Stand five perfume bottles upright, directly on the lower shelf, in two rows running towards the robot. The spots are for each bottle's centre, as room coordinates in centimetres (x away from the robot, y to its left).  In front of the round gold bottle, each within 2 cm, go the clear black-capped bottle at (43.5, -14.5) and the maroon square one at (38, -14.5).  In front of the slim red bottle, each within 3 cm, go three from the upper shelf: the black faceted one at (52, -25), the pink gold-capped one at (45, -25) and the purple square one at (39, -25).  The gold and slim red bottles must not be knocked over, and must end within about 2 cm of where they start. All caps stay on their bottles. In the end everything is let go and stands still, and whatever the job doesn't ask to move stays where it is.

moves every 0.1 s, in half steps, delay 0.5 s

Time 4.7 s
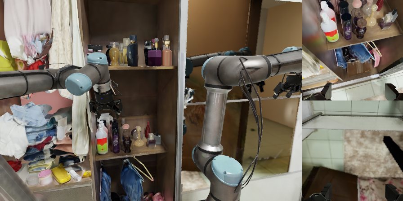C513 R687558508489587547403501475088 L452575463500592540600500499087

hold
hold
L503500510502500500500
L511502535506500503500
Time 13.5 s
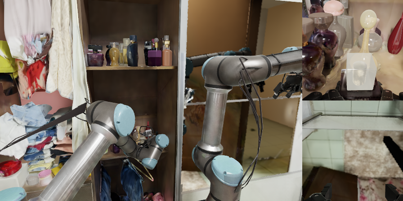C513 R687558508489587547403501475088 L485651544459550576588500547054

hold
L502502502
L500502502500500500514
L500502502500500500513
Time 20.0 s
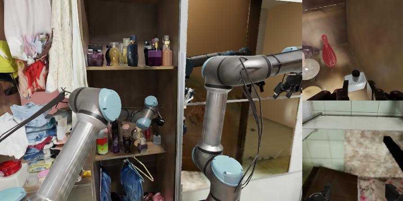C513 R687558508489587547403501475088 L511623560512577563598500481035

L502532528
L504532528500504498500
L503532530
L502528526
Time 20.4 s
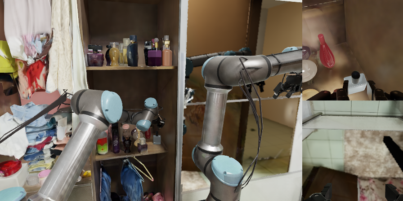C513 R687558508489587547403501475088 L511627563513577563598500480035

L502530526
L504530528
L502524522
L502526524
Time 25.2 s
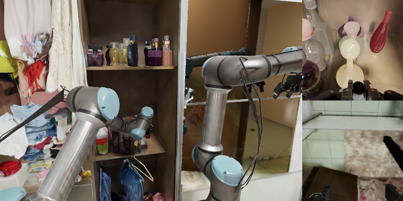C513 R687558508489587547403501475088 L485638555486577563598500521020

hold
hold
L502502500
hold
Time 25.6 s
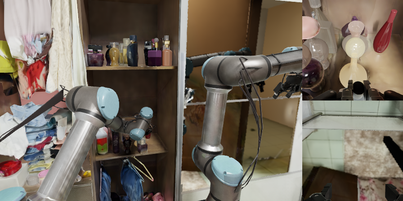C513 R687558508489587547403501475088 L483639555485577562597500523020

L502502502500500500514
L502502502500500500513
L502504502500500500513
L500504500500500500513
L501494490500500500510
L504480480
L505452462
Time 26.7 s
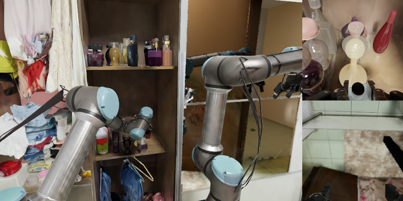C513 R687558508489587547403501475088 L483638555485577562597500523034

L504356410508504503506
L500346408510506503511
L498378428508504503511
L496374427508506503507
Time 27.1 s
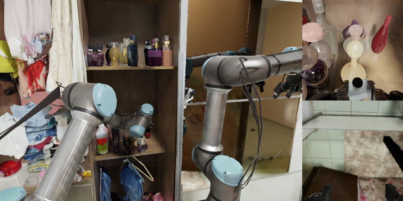C513 R687558508489587547403501475088 L484631550485577562597500523034

L494370425510506503511
L493356417510508501507
L494344411512508501511
L494376429508506501511
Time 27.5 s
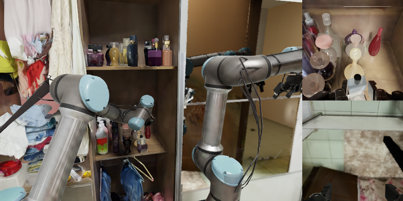C513 R687558508489587547403501475088 L485614540486575565598500521039

L494374427510506501507
L495370423510506503511
L493356417512508503507
L492342411512508503511
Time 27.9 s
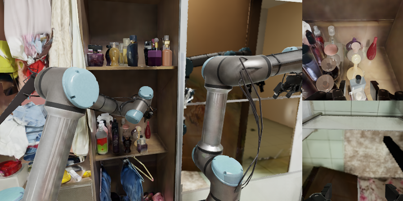C513 R687558508489587547403501475088 L485598531487572568598500519047

L494376429508506501511
L492372427508506501506
L490368427508506501509
L489350423510506501505
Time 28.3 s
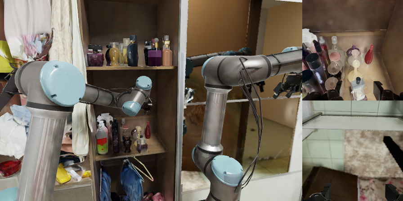C513 R687558508489587547403501475088 L484582522489569571599500516055

L483338420510504501508
L485372439506502501508
L483368438506502501500
L477362442504500500505
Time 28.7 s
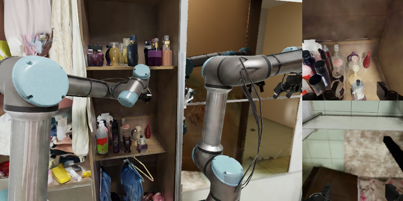C513 R687558508489587547403501475088 L484566513490566574599500513066

L471346439
L461332440500498500500
L468368455
L461364459498496500500
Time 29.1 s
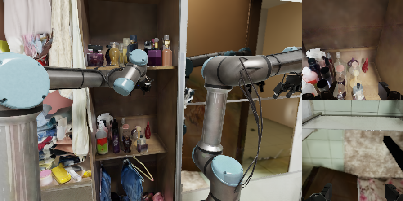C513 R687558508489587547403501475088 L482549504491564577599500511072

L465360467
L462346473498494500500
L473342492498494500500
L483342509
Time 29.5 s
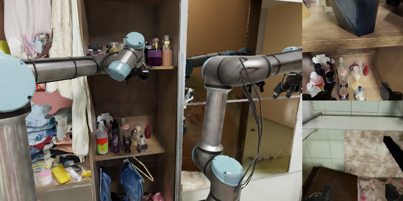C513 R687558508489587547403501475088 L479531498491563577599500511075

L500360528
L509372539
L514394541
L516412542
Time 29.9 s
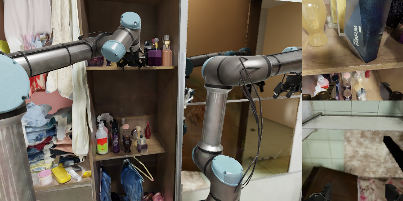C513 R687558508489587547403501475088 L475514494490563577599500513075

L515436533
L512454527
L507472517
L503484510
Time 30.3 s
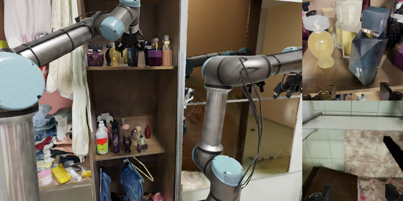C513 R687558508489587547403501475088 L474497496489564576599500514075

L501492506
L500496504
hold
hold
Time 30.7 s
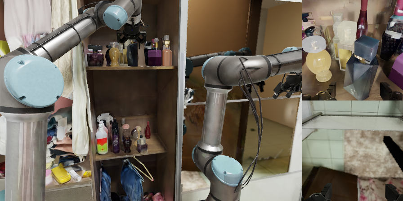C513 R687558508489587547403501475088 L476488500489564576599500514075

hold
hold
hold
L499506510498504500500
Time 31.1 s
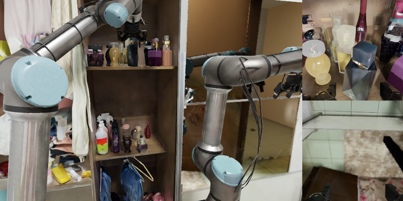C513 R687558508489587547403501475088 L477486501489564576599500514075

L498512520500510500500
L500512522500510500500
L500516528500512500500
L497516530500512500500
L497516532500512500500
L497520534500510500500
L497522536500510500500
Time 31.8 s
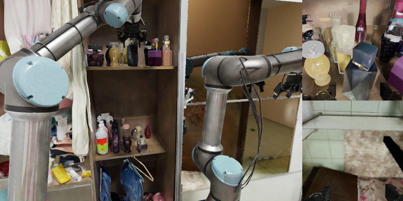C513 R687558508489587547403501475088 L477487503490564576599500513075

L495520530500508498500
L496518526
L496516522
L499510514
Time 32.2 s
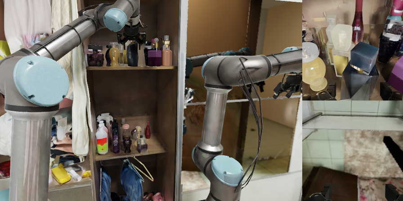C513 R687558508489587547403501475088 L477489506494565576600501508075

L499506510
L500504504502500500460
L500502502500500500460
L500502502500500500460
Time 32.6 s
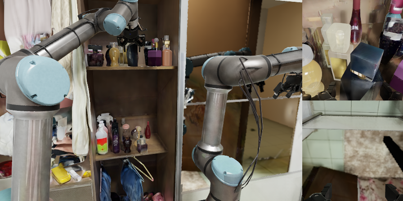C513 R687558508489587547403501475088 L476492510496565576600500504075

hold
L498500500500500500460
L500500500500500500460
L501496492500500500460
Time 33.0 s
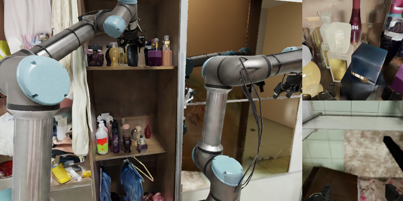C513 R687558508489587547403501475088 L476493512497565576600500504075

L501490484500500500460
L501478468
L502464452500502500490
L504446432502512500490
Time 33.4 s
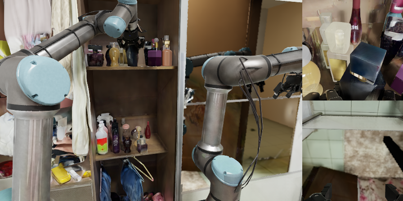C513 R687558508489587547403501475088 L476493512497565576600500504059

L505434418502522500490
L507430414502528500490
L508428412500532500490
L507434422500530500490
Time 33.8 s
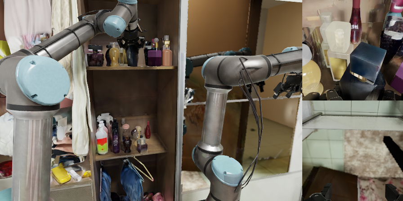C513 R687558508489587547403501475088 L476492511497565576600500504058

L506440430500528500490
L503452444500522500490
L502462454502518498490
L501472468502512498490
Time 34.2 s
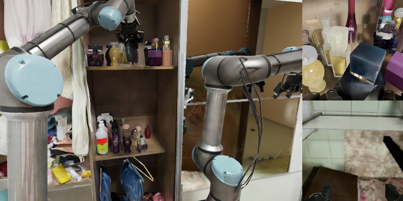C513 R687558508489587547403501475088 L477486502502565576600500497058

L500482480502508498490
L499490488
L501494494
L500496496
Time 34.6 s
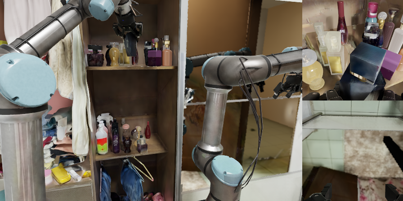C513 R687558508489587547403501475088 L478479494511565575599500485058

L500496498
L500496498
hold
hold
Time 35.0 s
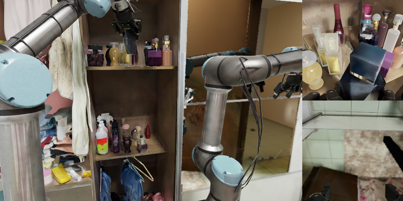C513 R687558508489587547403501475088 L478477491514564575598500481058

hold
L498506500498496500490
L496528502494490499490
L490562501490480499490
L484606503486468497490
L474646498482456496490
L465680491482444496490
L453708482482436498490
L444728469486430501490
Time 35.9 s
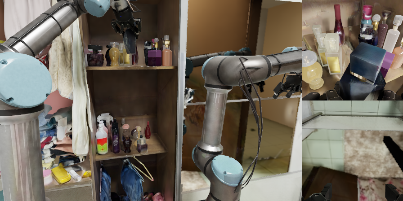C513 R687558508489587547403501475088 L477477491514564575598499482058

L436736456492426503490
L426738445497426506490
L421730435505430508490
L418714431511434511490
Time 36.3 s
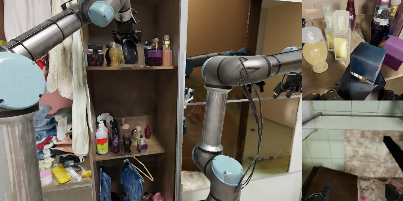C513 R687558508489587547403501475088 L475492491503569572600497499058

L420692429515442511490
L425664433515450511490
L437632440515462509490
L452596456513472507490
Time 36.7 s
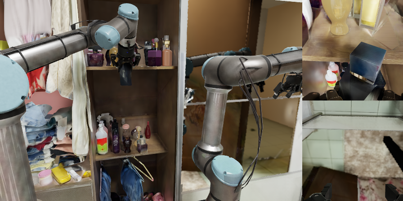C513 R687558508489587547403501475088 L467520486481573566596499529058

L469562469510482505490
L481536482506490503490
L491520491
L494510495
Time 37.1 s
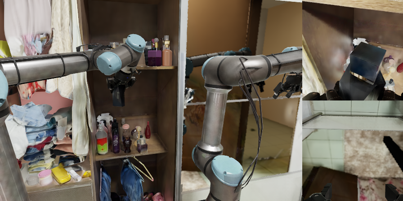C513 R687558508489587547403501475088 L458544478462568562585500552058

L498506498
L498504498
hold
hold
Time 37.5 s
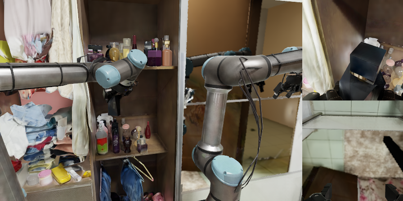C513 R687558508489587547403501475088 L453553474455565561580500560058

L505502506
L522506530498502500490
L544512566498504500490
L573524609496508500490
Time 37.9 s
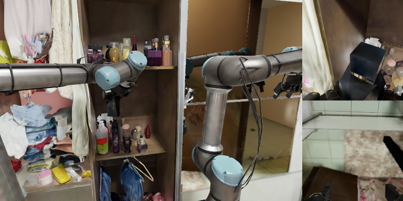C513 R687558508489587547403501475088 L453553474454564561580499560058

L599540655496510498490
L623562697496514498490
L600554665496512498490
L612576692496514498490
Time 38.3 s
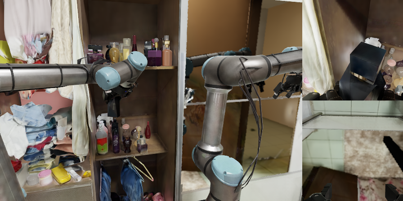C513 R687558508489587547403501475088 L454554475454564561580500560058

L618604717496516498490
L595588679498512498490
L605620708498514498490
L607652728500516498490
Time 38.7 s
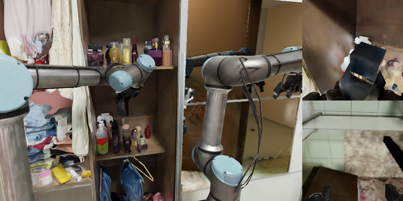C513 R687558508489587547403501475088 L464558491457565562582500557058

L584628686500514500490
L585660706500516500490
L559622652500512500490
L559656672500516500490
